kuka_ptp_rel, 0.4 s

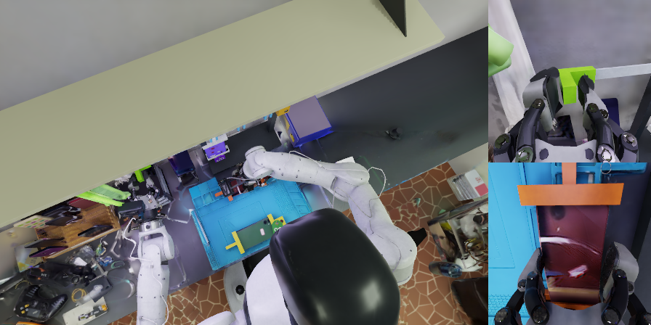R joints -29 -70 20 -80 -36 -34 74, 416 1 22, 1 31 -95, 100 -1 0, 80. L joints -91 39 100 -114 42 13 15, 518 308 324, 95 -19 26, -20 -98 -1, 22. Camera 190 89 1228, 24 -11 -96, -41 -91 0

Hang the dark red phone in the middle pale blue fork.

R: PTP_REL {A1 0.12, A2 -0.07, A3 -0.09, A4 0.51, A5 0.37, A6 -0.58, A7 -0.30}
R: GRIP(61.0)
L: GRIP(20.7)
